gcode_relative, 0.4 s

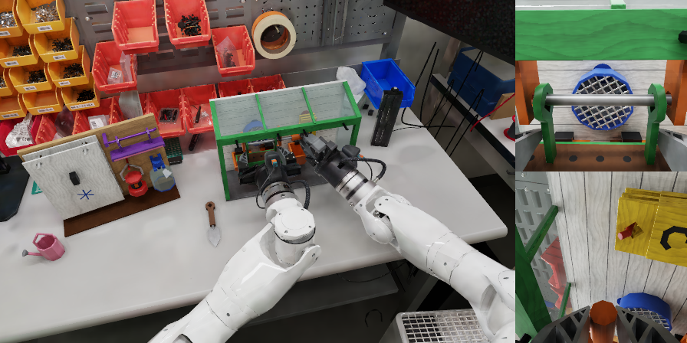R 661 -128 177, 75 59 28, 33 4 -94, 17. L 644 -32 149, 98 12 -14, 12 -99 -1, 77. Camera -8 10 774, 69 -3 -73, -8 -100 -3

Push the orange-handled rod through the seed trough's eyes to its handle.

T1 G91 G1 X-1.6 Y12.0 Z0.3 A0.0 B0.0 C0.0 S0.0
T2 G91 G1 X0.0 Y0.0 Z0.0 A0.0 B0.0 C0.0 S36.3
